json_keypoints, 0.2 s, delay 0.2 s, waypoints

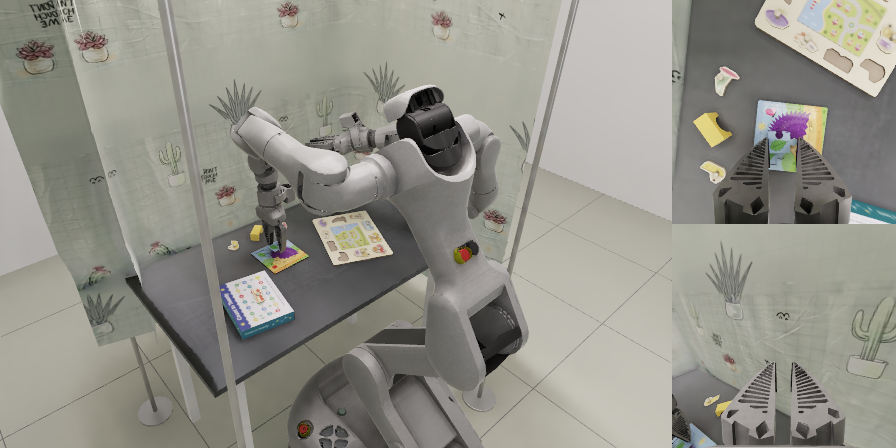R 671 -221 293, 88 38 -28, 39 -92 0, 27. L 543 40 42, 0 -5 -100, -99 -11 0, 49. Base. Camera -673 810 1103, 63 -54 -56, -65 -76 0
{"right": {"points": [564.7, -265.9, 326.0, 661.5, -199.0, 292.9, 679.9, -242.3, 292.7]}, "left": {"points": [542.7, 46.5, 162.0, 508.8, 36.5, 42.2, 577.7, 44.4, 42.1]}, "base": [0.0, 0.0, 0.000]}

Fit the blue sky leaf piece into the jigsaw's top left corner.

{"right": {"points": [564.1, -264.3, 325.2, 661.4, -197.9, 292.1, 679.8, -241.9, 292.2]}, "left": {"points": [559.5, 72.0, 150.1, 526.6, 69.1, 30.2, 591.7, 71.4, 30.0]}, "base": [0.0, -0.1, -0.001]}
